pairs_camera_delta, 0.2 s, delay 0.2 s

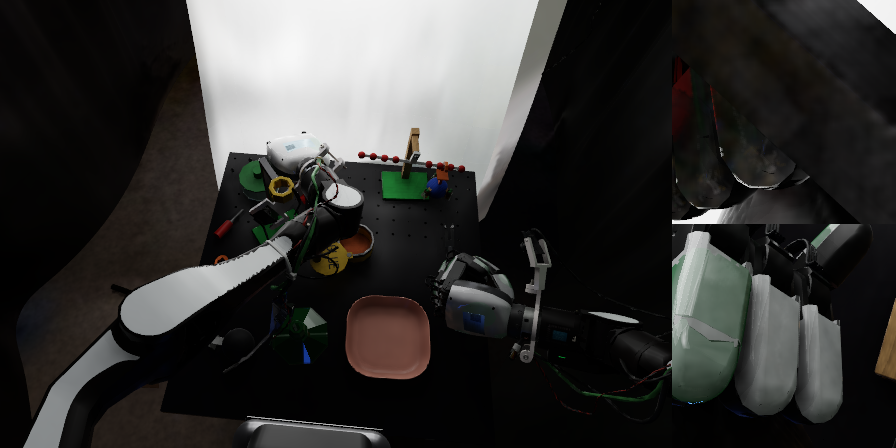R 205 68 755, -4 -16 99, 100 -4 3, 24, tips 39 96 69, 40 47 74, 24 75 5, 40 72 -8, 55 71 -20. L -54 -66 863, 22 26 94, -44 -84 33, 53, tips 16 -111 82, 16 -32 85, 14 -73 18, 31 -74 7, 48 -74 -3. Camera 740, 1 -51 -86

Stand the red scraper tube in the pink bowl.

R: position x=+21 y=-3 z=+2 rotation rx=+1.1 ry=-0.3 rz=+0.2 grip=+7 thumb thumb_x=+0 thumb_y=-1 thumb_z=+0 index index_x=+0 index_y=+0 index_z=+0 | L: position x=+30 y=-14 z=-12 rotation rx=+1.2 ry=-1.2 rz=-0.5 grip=-44
